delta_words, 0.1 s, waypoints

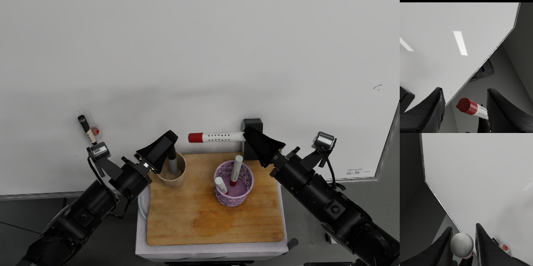R 85 523 243, -69 -6 72, 26 91 31, 17. L -72 543 240, 64 -6 76, 24 -93 -28, 41. Camera 813, -2 90 43, 100 2 0

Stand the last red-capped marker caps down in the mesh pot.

R right 8 down 11 near 8 tipaway 1 cw 2 tipright 9 close 15 L left 4 down 19 near 3 tipaway 1 ccw 3 tipleft 9 open 1
